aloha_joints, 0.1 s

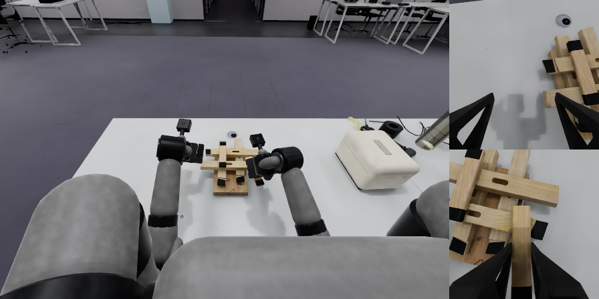R joints 15 4 -21 -130 9 82 16, 483 -55 92, 54 13 -83, 23 -97 0, 27. L joints 13 7 -2 -136 -18 80 -24, 529 194 127, 64 -9 -76, -13 -99 0, 89. Torso joints 660. Base. Camera 63 61 633, 69 0 -72, 0 -100 0
[0.220, 0.126, -0.040, -2.369, -0.310, 1.404, -0.411, 0.98, 0.257, 0.065, -0.362, -2.266, 0.154, 1.427, 0.285, 0.30, 0.660, 0.000, 0.000, 0.000]

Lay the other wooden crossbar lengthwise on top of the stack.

[0.220, 0.127, -0.039, -2.369, -0.309, 1.404, -0.411, 1.00, 0.240, -0.037, -0.372, -2.197, 0.024, 1.418, 0.266, 0.15, 0.660, 0.000, 0.000, 0.000]
